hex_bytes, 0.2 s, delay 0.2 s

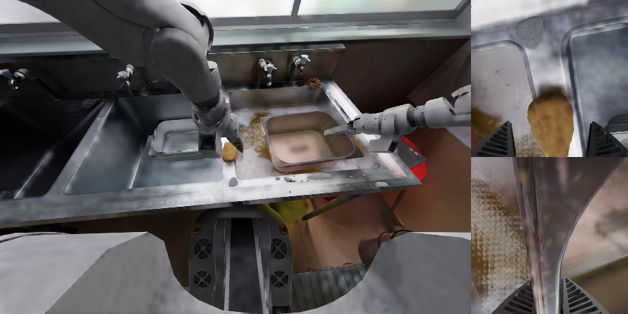R 408 466 429, -38 79 49, -92 -38 -10, 23. L -26 408 301, 13 97 20, -99 11 10, 84. Base. Head 0 57. Camera 449, 0 83 55, 100 0 0

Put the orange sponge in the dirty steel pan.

800800800800800800FFF80C8058238008087F94A8800800800800800
